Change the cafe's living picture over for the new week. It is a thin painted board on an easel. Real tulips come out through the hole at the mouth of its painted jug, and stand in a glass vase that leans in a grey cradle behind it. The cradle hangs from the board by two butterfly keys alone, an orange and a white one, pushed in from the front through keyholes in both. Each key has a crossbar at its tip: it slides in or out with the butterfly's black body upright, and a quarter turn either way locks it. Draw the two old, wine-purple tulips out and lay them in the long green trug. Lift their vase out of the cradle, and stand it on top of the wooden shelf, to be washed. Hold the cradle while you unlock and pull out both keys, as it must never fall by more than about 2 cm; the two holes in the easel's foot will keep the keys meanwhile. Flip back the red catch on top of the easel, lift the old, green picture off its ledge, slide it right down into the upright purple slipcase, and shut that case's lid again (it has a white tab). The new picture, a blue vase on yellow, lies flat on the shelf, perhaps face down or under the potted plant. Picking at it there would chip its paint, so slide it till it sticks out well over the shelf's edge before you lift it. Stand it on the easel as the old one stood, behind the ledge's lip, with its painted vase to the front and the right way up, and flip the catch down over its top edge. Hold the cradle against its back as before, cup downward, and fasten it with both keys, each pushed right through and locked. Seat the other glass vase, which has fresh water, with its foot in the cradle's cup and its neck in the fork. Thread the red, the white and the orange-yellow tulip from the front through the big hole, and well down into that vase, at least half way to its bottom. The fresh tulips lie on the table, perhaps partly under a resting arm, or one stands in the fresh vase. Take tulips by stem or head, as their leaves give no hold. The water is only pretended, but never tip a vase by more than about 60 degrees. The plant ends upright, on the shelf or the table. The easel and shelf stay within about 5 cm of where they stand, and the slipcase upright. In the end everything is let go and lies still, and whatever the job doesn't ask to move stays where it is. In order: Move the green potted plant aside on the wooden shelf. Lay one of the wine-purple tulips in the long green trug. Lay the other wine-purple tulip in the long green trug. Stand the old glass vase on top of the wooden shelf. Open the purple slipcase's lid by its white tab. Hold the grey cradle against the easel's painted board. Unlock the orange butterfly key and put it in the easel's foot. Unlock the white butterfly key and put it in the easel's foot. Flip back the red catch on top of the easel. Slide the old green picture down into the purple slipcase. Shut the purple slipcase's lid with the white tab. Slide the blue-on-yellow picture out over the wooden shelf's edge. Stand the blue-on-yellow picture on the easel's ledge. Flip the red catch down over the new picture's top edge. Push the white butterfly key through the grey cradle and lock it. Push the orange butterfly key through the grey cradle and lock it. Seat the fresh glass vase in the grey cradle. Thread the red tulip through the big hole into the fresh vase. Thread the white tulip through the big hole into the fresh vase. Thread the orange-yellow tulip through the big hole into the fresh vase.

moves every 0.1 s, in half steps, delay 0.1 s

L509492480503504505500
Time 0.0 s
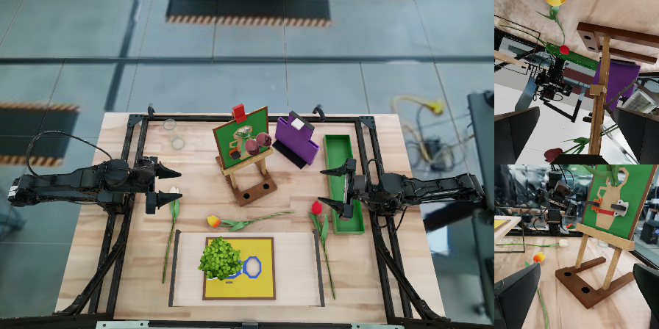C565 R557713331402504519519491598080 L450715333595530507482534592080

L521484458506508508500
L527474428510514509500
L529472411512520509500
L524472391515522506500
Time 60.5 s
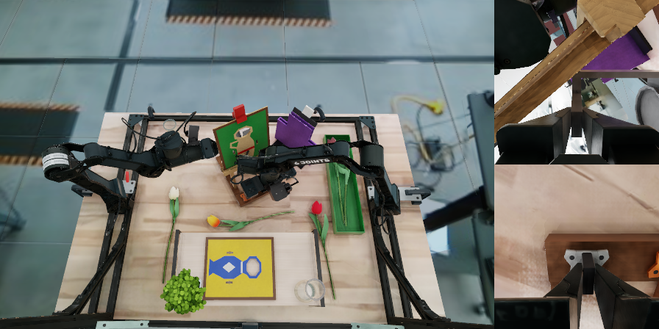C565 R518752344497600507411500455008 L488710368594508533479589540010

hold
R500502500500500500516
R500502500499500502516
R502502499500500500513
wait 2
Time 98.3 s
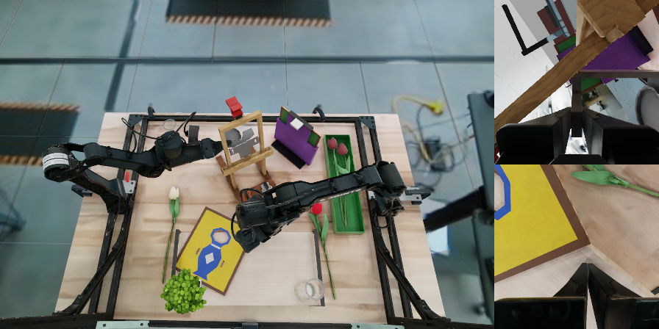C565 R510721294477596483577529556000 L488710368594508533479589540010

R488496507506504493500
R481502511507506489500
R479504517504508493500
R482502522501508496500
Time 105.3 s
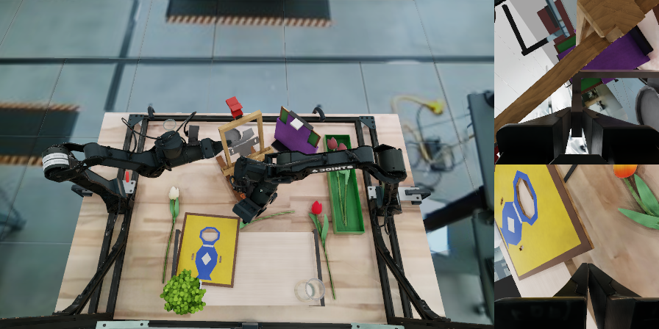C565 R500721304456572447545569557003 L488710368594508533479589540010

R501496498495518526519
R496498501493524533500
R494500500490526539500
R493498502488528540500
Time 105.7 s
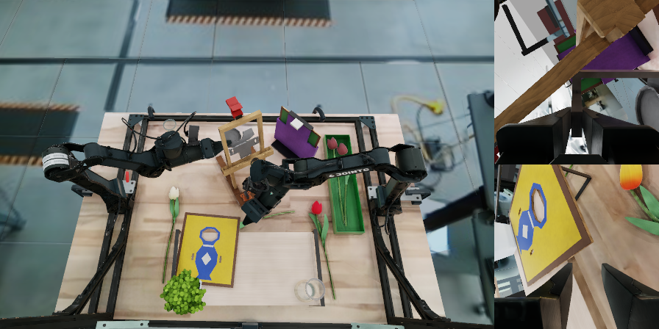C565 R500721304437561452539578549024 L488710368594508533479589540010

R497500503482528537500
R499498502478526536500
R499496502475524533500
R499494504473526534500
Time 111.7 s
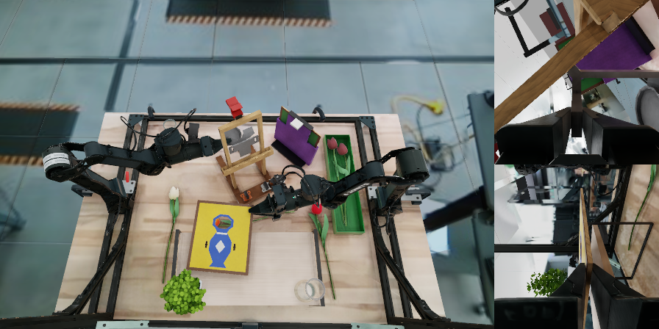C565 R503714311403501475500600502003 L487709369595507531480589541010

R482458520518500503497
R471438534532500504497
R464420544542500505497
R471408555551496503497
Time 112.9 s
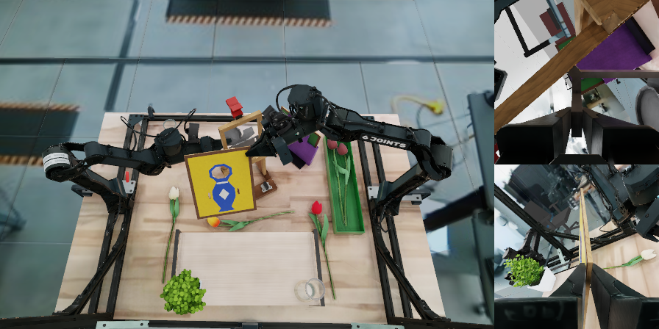C565 R502671339412529463485558580003 L488709369595507531480589541010

R560480573548464506497
R547494589538470512497
R538502599533476517497
R524508585523486514497
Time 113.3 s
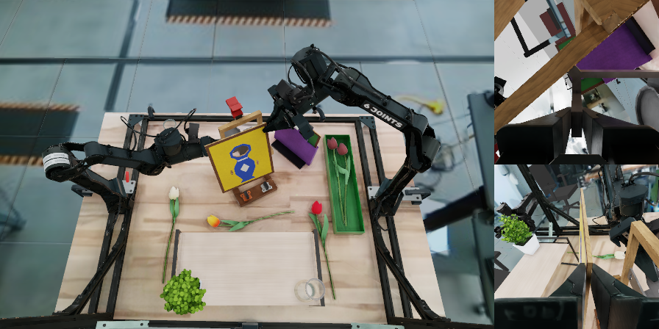C565 R512668355419537454463530588003 L488709369595507531480589541010

R516510566517492513497
R506514547508496508497
R500518539505498505497
R492520529
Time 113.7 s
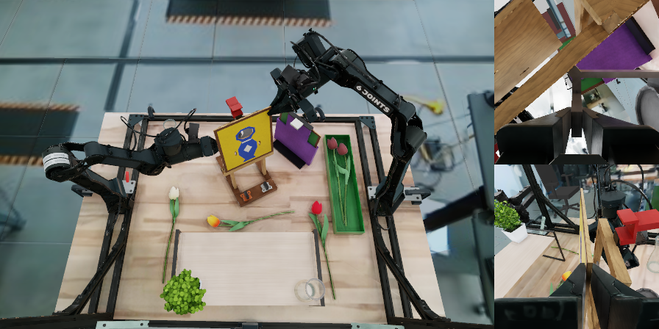C565 R515671368419535453457518588003 L488709369595507531480589541010

R489522526500500500497
R492514514
R497502505
hold
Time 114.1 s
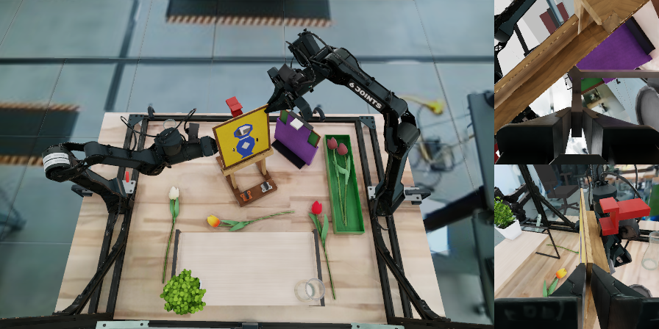C565 R514674372419535453457518588003 L488709369595507531480589541010

hold
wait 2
R501506504
R500512506
R499516504
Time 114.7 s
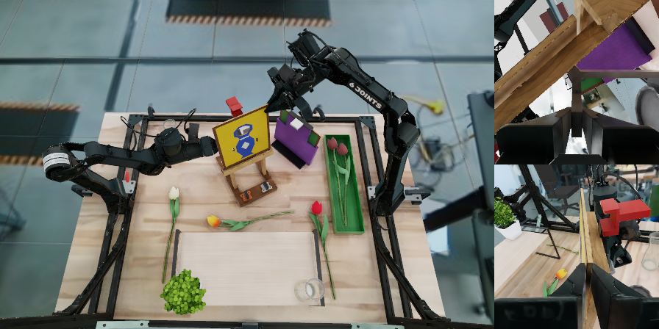C565 R514674372419535453457518588003 L488709369595507531480589541010

R499518502498500499497
R500518500
R500516500496500499497
R502508501
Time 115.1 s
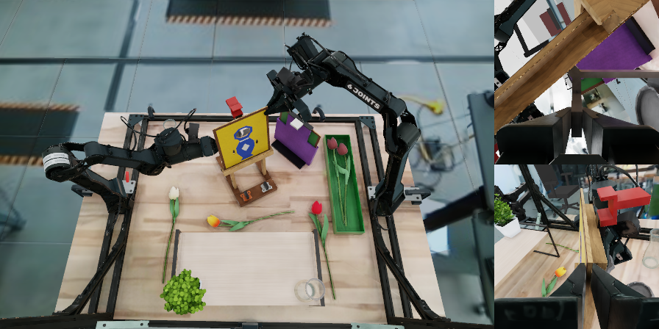C565 R514678373419534452456519588003 L488709369595507531480589541010

R501504498
hold
hold
hold
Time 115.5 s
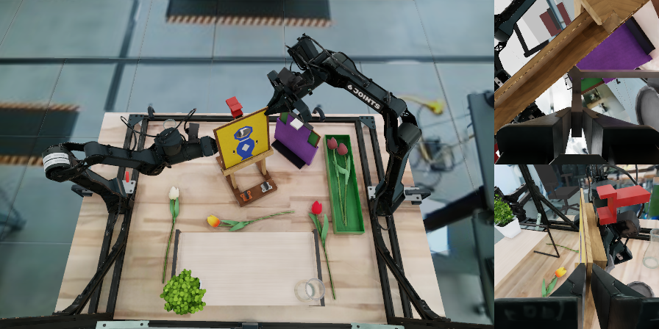C565 R514678373419534452456519588003 L488709369595507531480589541010

R500502500500500500515
R500502500500500500515
R500502500498500499512
hold
hold
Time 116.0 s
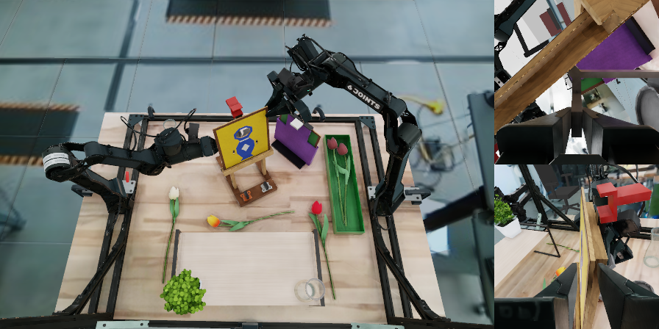C565 R514679373419534452457520588017 L488709369595507531480589541010

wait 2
R519494513
R539486525
R537484526499502498482
R523492524493506496482
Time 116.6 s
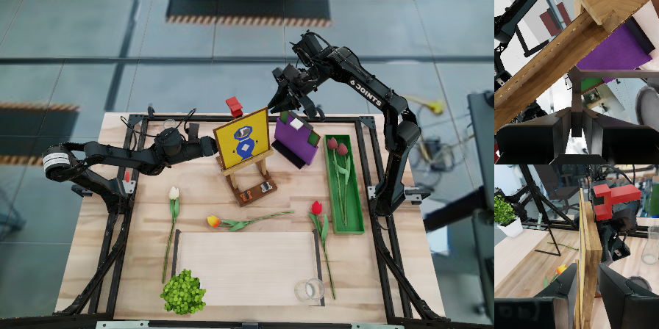C565 R518677376419534452457520588012 L488709369595507531480589541010

R494498530475516492492
R475506539460526486500
R453508531451532481500
R441508520447530480500
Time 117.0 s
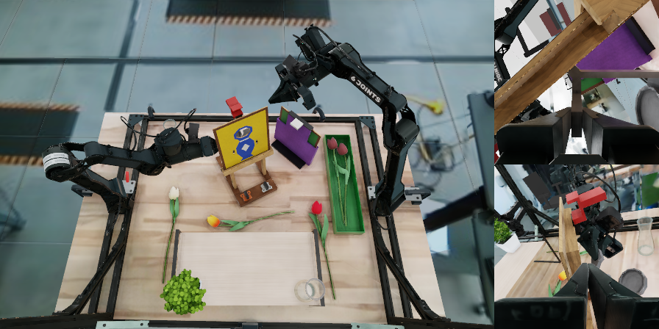C565 R517677382415531457470539587000 L488709369595507531480589541010

R431504511444530484500
R428502506443530487500
R438504507449526491500
R449504505456520493500
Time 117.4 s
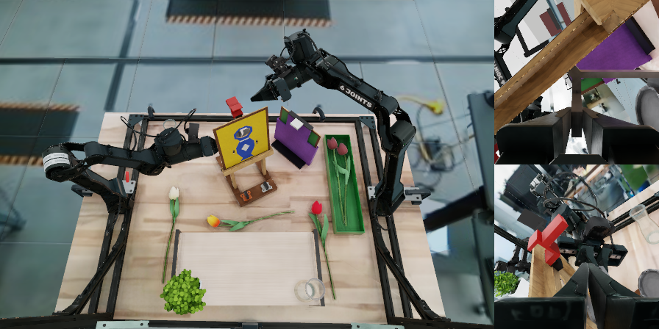C565 R503678385410527465494572569000 L488709369595507531480589541010

R456504493476512496500
R458500479490504499500
R460496471
R463498474
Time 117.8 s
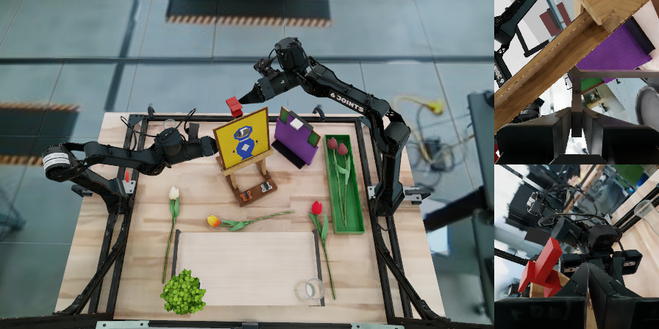C565 R494679382409524467500581558000 L488709369595507531480589541010

R479498484
R493500494
hold
hold
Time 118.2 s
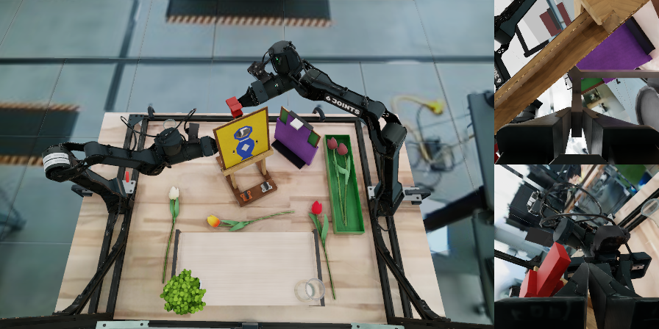C565 R491679380409524467501582558000 L488709369595507531480589541010

hold
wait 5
R501486496
R503466495
R507458489
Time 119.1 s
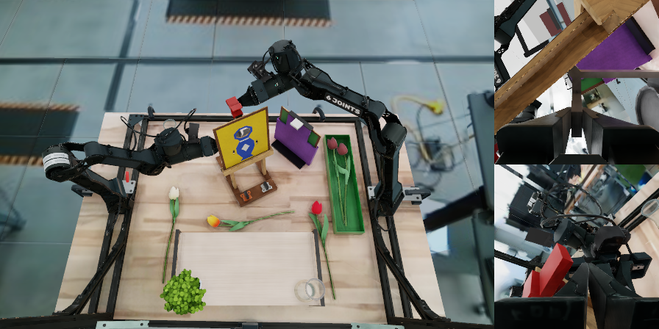C565 R491677380409524467501582558000 L488709369595507531480589541010

R508460486
R512464478
R514466471
R514476471
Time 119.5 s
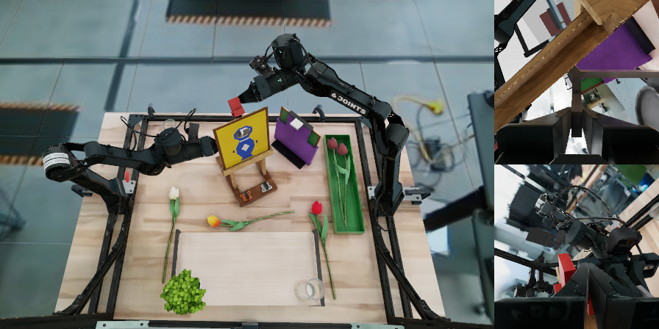C565 R493670377409524468501581558000 L488709369595507531480589541010

R513482472
R508490484
R502494492
R501498498
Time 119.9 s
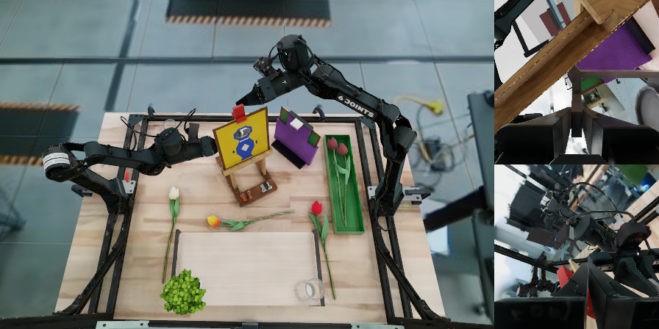C565 R495668373408524468501581558000 L488709369595507531480589541010

hold
R516492517 L501500496
R533480533 L499500496
R537478534508500500500 L500498494500498500491
R533482531515502500500 L500500492
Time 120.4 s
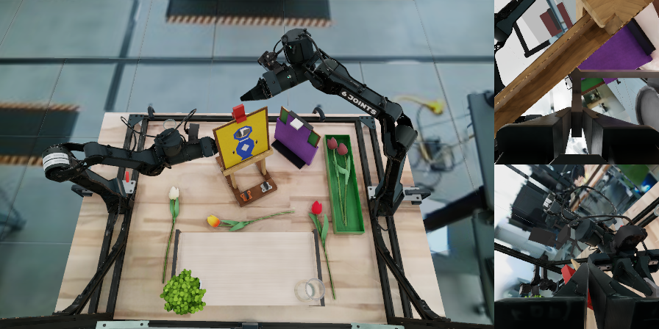C565 R499665377408524468501581559000 L488709368595507531480589542010

R525490508533500500526 L499500496
R519494490548500500526
R518498472568496499519
R518498463581492498500
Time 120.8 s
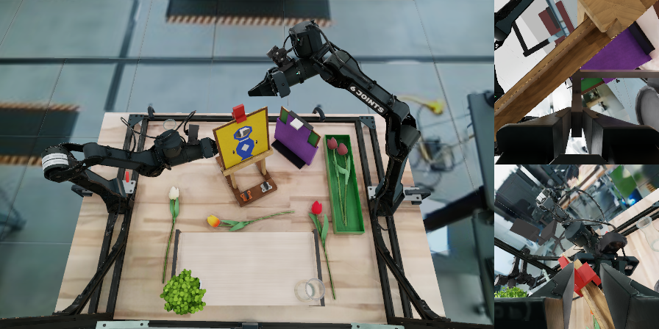C565 R503662377409531474500564577023 L487709368594507532479589541010

R517508457586484495500
R517514457584480493500
R515522456583474491500
R514530454580470488500
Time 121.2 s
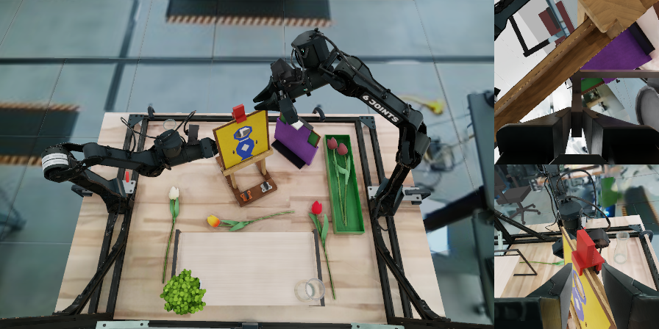C565 R507663368412546485489510599024 L487709368595507532479589541010

R512540455577464483500
R509548457575460480500
R506558460573456480500
R502568461570454477500
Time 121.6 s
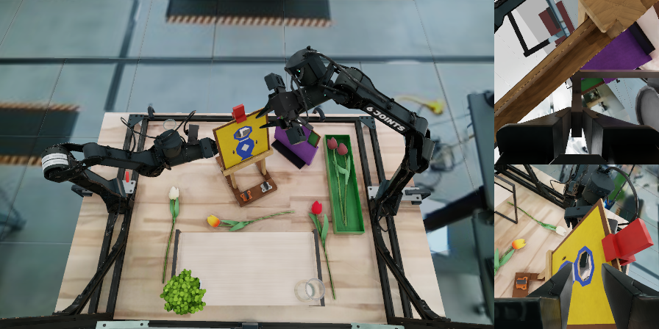C565 R509671358422561491460462584024 L487709368595507532479589541010

R499580463565450473500
R499588465561448470500
R499606471557444465500
R503616474552442460500
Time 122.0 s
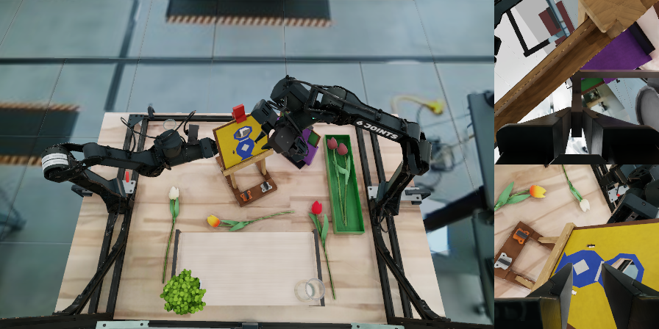C565 R510687350437578495428444541024 L487709368595507532479589541010

R507630475545440456500
R509634480543440453500
R517638484533444453500
R524638488527446451500
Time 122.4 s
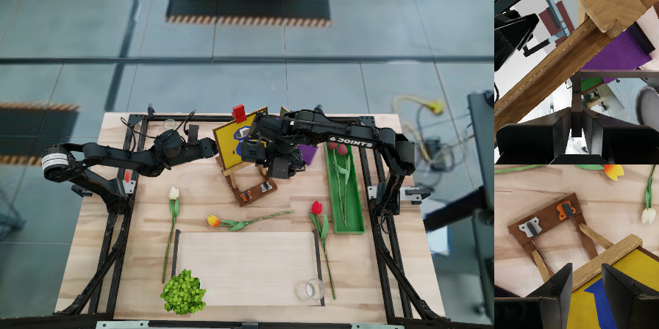C565 R512713345464593500407465490024 L487709368595507532479589541010

R529620493520454456500
R530602497516462461500
R520572501511474474500
R514554502506484483500
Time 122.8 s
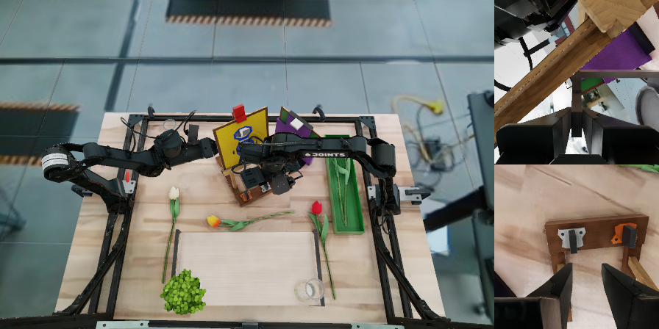C565 R517735343491599505409494458024 L487709368595507532479589541010

R505542505502494492500
R498544506
R496542507
R499542504
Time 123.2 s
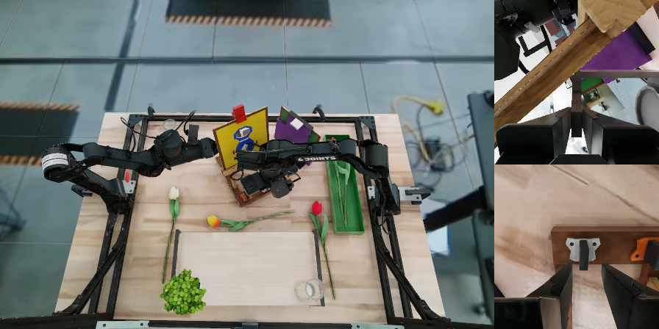C565 R518744344496600507411500454024 L487709368595507532479589541010

R499536502
R500534500
R499520502
R500508500
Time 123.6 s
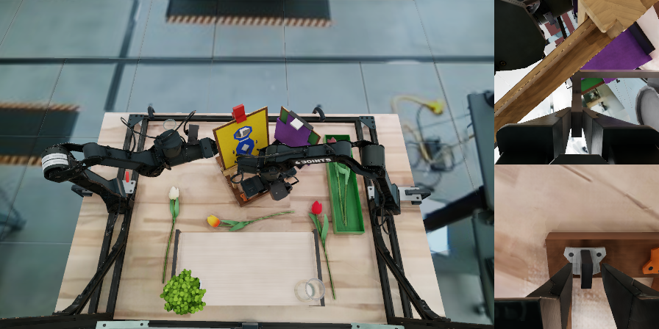C565 R518750344496600507411500454024 L487709368595507532479589541010

R500502500500500500475
R499500502500498500475
R499500502500500500487
R500502500500500500492
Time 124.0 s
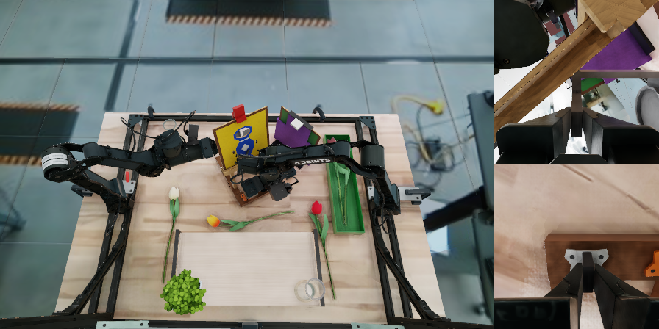C565 R518751344496600507411500454008 L487709368595507532479589541010

R502502501501500498492
R502500501500500500492
hold
hold
hold
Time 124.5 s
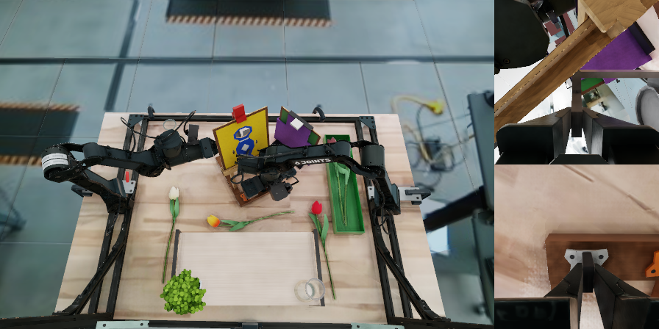C565 R518751344496600507411500454008 L487709368595507532479589541010

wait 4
R500488500
R500478500
R498468499
R498462499
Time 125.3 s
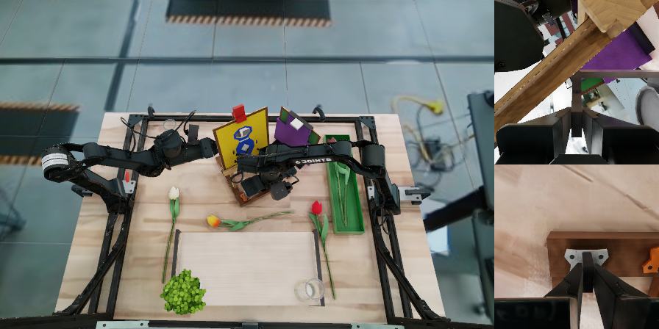C565 R518749344497600507411500454008 L487709368595507532479589541010

R500462500502498501492
R500462500504498501492
R498466501515492506492
R496466501524486510492
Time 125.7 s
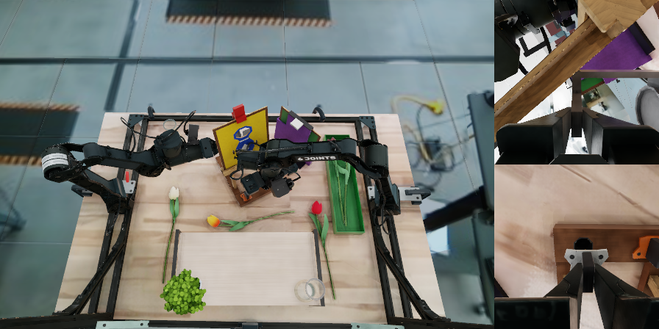C565 R518741345496600509412501453008 L487709368595507532479589541010

R495452503546476520492
R497436505563468527492
R497422505576470534492
R496418507577474537492
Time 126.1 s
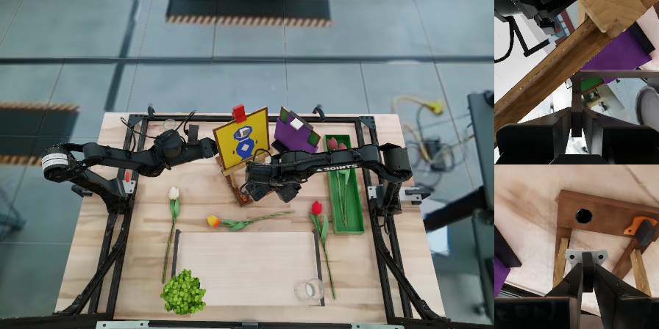C565 R518731345477589539422507438008 L487709368595507532479589541010

R495410511578490543492
R495404511576502549492
R498410516563516553492
R499414518549524556492
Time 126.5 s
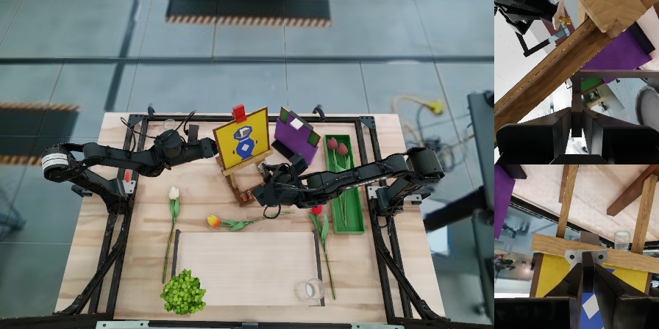C565 R516714347452547574422517440008 L487709368595507532479589541010

R499436518530524545492
R500458515516520535492
R498484516508512518492
R495494519503506511492
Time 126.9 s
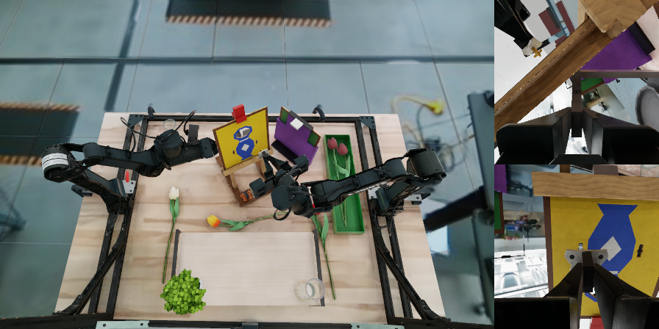C565 R515703351454516588412503453008 L487709368595507532479589541010

R489502526
R486508529
R491504518
R497500505
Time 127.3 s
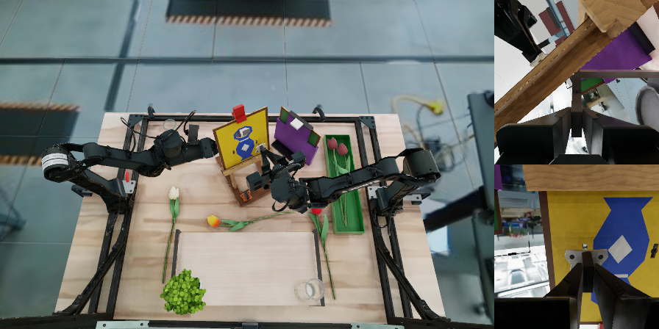C565 R513703356456514589411501455008 L487709368595507532479589541010

hold
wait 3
R498500501
R496500507 L502500501
R497500505
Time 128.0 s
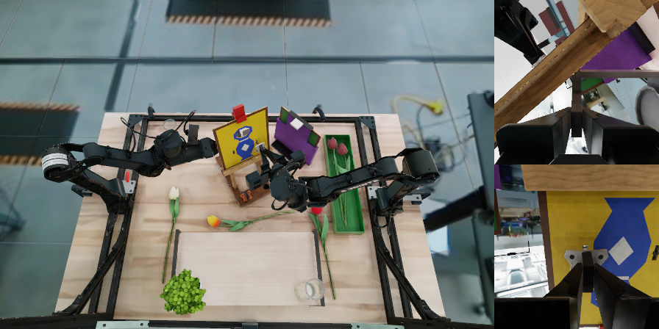C565 R513703356456514588411501455008 L487709368595507532479589541010

R497498505
R496500507
R496500509
R496502509
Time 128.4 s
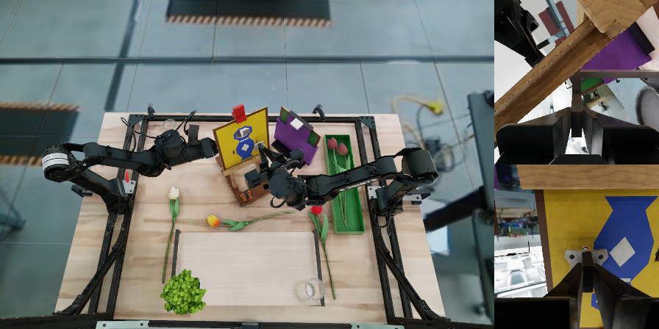C565 R512703358456514588411501455008 L488709368595507532479589541010

R496500509
R496502509
R496502507
R496500507
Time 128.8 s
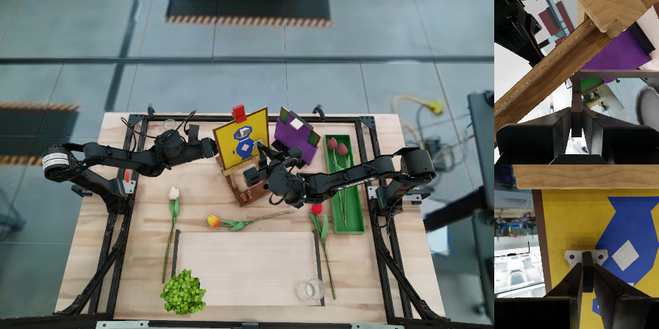C565 R511704359456514588411501455008 L488709368595507532479589541010

R497502505
R496500507
R498500508
R496502507
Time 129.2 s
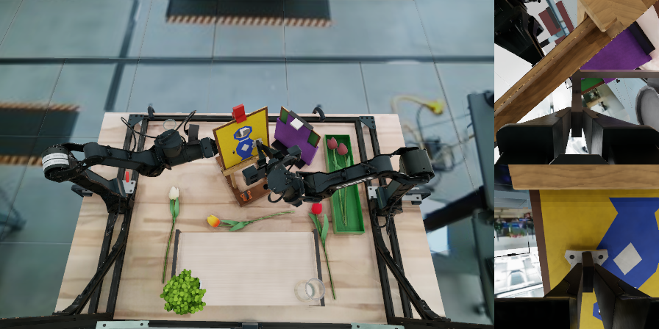C565 R510704361456514588411501455008 L488709368595507532479589541010

R496498509
R498500508
R500500500
R500500500 L500500500
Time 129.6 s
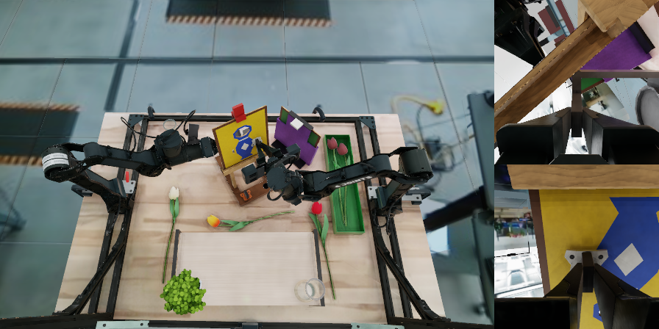C565 R510704362456514589411501455008 L487709368594507533479589541010

hold
hold
hold
R500500500491504518492
R502500501480508538492
